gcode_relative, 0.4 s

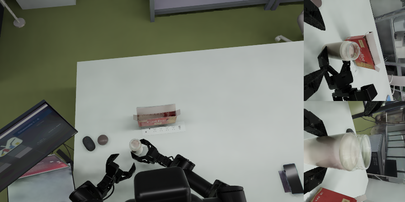R 364 114 96, 53 75 -38, 82 -58 0, 70. L 293 145 181, 67 -46 -58, -57 -82 -1, 95. Camera 70 10 1468, 39 -2 -92, -10 -99 -2

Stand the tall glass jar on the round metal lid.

T1 G91 G1 X0.3 Y-0.5 Z-0.1 A0.0 B0.0 C0.0 S29.1
T2 G91 G1 X33.7 Y-25.0 Z-6.3
